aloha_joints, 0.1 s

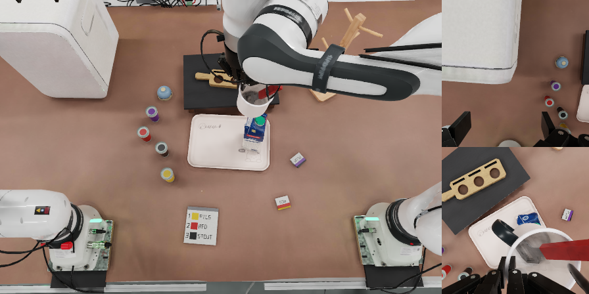R joints 43 7 15 -94 -4 100 92, 328 -23 382, 1 -5 -100, -52 -86 4, 8. L joints -1 -5 -6 -91 2 84 -7, 507 485 501, -5 3 -100, 3 -100 -3, 88. Camera -96 26 1037, 35 1 -94, -1 -100 -2
[-0.010, -0.080, -0.102, -1.592, 0.036, 1.461, -0.125, 1.00, 0.751, 0.122, 0.267, -1.641, -0.063, 1.745, 1.602, 0.09]

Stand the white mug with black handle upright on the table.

[-0.010, -0.080, -0.102, -1.592, 0.036, 1.461, -0.125, 1.00, 0.707, -0.042, 0.239, -1.830, 0.016, 1.816, 1.490, 0.00]
